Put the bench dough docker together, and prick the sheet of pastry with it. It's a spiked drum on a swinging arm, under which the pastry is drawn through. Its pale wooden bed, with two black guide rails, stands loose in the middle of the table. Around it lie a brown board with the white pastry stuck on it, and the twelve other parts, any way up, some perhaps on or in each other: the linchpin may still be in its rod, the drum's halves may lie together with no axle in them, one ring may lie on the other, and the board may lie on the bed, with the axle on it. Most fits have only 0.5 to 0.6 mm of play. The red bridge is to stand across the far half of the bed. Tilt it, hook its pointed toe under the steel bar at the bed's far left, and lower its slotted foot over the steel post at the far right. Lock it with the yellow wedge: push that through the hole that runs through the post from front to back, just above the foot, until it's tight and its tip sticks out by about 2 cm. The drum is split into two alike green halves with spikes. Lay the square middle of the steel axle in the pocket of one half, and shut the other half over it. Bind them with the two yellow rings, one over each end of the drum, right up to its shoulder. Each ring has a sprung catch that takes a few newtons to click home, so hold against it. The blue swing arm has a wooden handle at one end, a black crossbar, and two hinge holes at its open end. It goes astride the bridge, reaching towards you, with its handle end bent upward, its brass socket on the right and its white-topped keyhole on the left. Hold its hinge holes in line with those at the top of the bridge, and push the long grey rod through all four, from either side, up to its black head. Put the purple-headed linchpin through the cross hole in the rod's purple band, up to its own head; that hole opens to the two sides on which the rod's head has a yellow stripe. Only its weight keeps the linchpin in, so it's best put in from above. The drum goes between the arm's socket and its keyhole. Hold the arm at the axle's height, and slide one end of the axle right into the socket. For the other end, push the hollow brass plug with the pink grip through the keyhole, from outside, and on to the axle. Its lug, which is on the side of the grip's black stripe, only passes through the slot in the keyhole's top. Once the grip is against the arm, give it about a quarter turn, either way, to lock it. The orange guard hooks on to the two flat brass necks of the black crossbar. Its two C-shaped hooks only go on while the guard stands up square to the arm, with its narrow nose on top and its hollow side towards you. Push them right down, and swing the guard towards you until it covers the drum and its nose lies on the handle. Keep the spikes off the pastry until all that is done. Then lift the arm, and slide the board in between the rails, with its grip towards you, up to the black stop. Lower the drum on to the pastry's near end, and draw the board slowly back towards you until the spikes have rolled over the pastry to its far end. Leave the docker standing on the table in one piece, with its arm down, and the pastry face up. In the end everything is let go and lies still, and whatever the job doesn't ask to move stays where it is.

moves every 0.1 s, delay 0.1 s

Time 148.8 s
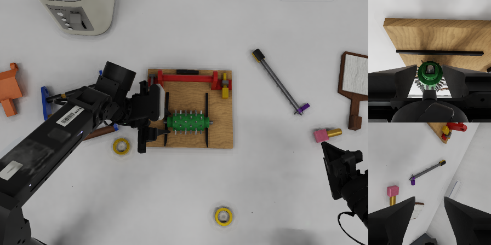C576 R574649272479559578465421551046 L493679294567574498501502600043

L503498501501500490500
L502498501500500495500
L501499500
hold
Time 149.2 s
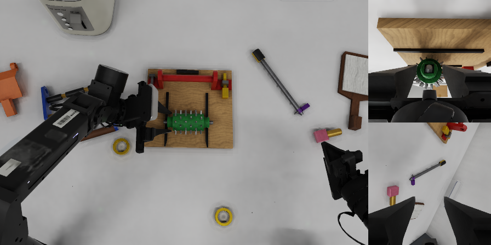C576 R574649272479559578465421551046 L493678294575566498502501600043

L500500500500500500460
L500500500500500500460
L500501500500500500472
L500500499500500500473
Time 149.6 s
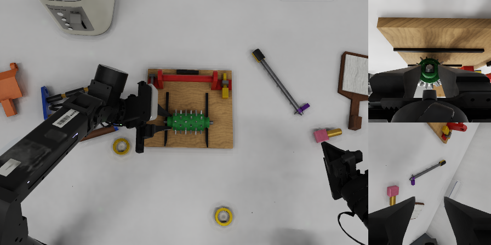C576 R574649272479559578465421551046 L493678294575566498502501600028

L500500499500500500473
L500501500499500500473
hold
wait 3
R496502500497498501517
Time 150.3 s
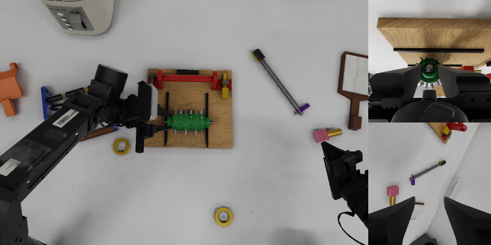C576 R574649272479559578465421551046 L493678294575566498502501600028

R492505500495496501516
R485510499491492500509
R479513498488488500500
R476515497486486500500
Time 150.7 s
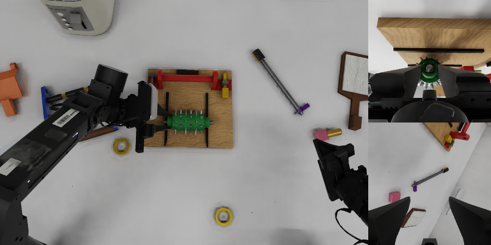C576 R570651272474565571462425555062 L493678294575566498502501600028

R475516495486486500500
R475516492486486499500
R475516491486486499500
R475516490485486498500
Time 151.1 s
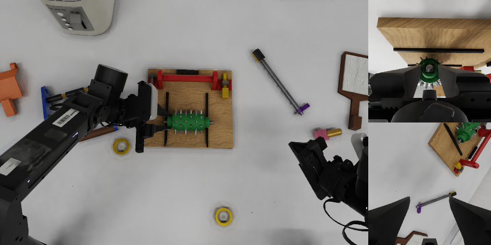C576 R561657271463577552451437560062 L493678294575566498502501600028

R476515488485486498500
R477515487486487498500
R478515485485486498500
R478514484485486497500
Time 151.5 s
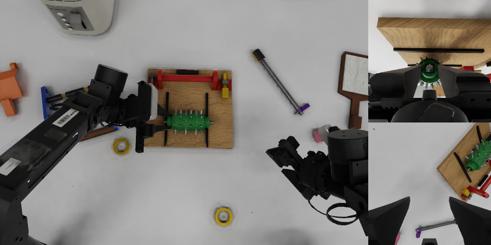C576 R552662268458586529439450561062 L493678294575566498502501600028

R478514483485486496500
R480514482485486496500
R481513480485487496500
R482512479485487496500
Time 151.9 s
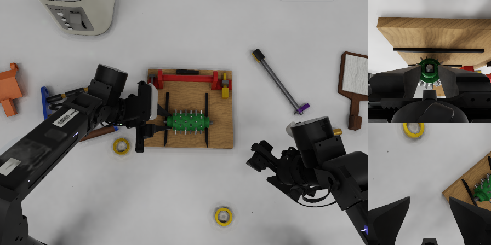C576 R543667263459591505426464557062 L493678294575566498502501600028

R482512478485486495500
R484512477485486494500
R485512476485487494500
R487511475485487494500
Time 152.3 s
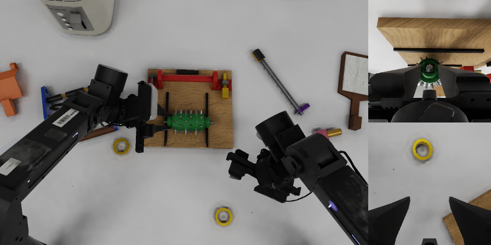C576 R536671257466592482415478547062 L493678294575566498502501600028

R489509477486488494500
R493506482490492496500
R496505484491494496500
R496505485492494496500
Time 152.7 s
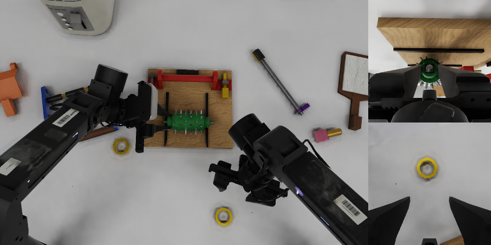C576 R531674251475591466408489537062 L493678294575566498502501600028

R497505486492494496500
R498503488493496497500
R499502488493496497500
R500501491495498497500
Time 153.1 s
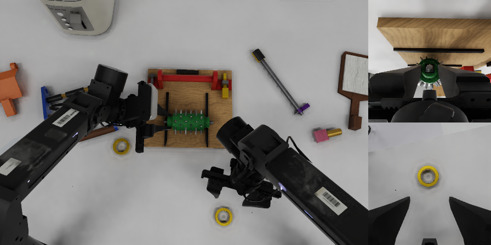C576 R529676248480589459405494532062 L493678294575566498502501600028

R500501491495498497500
R500502490494497497500
R500503489494497497500
R501501492495498497500
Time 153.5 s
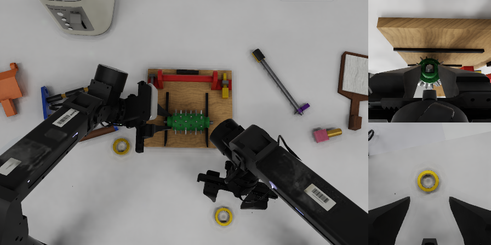C576 R528677246484588455404497528062 L493678294575566498502501600028

R502500494496499498500
R503500495497500498500
R503500495497500498500
R503500495497500498500
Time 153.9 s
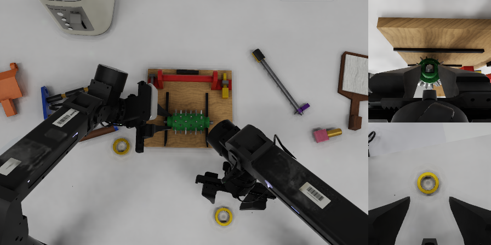C576 R528677246485587454404498527062 L493678294575566498502501600028

R503500495497500498500
R502500496
R501500497
hold
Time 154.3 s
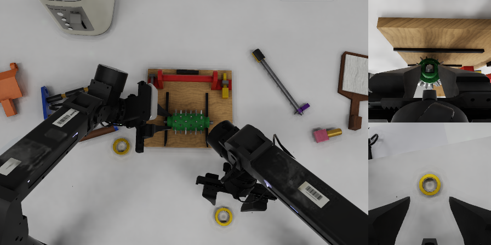C576 R528677245486587452404500527062 L493678294575566498502501600028

hold
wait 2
R499506496
R498511493
R496514493
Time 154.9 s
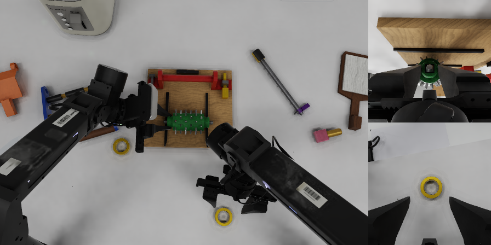C576 R529678243487586451403501526062 L493678294575566498502501600028

R495513495
R496511497
R496508498
R497507499
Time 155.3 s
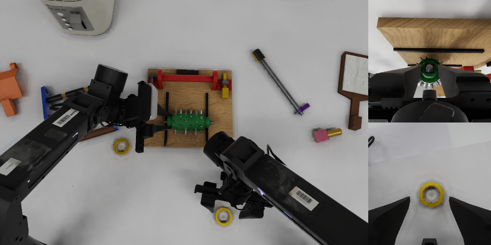C576 R528683240487586451403501526062 L493678294575566498502501600028

R497507498
R497507498
R497506498
R497505499
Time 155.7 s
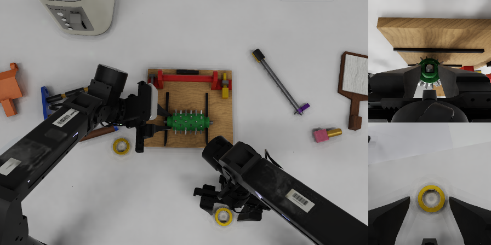C576 R527685239487586451403501526062 L493678294575566498502501600028

R498503501
R498501502
R499501502
R499501502
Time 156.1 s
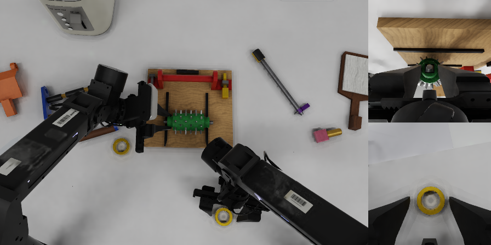C576 R527686238487586451403500526062 L493678294575566498502501600028

R499501501
R499500501
hold
hold
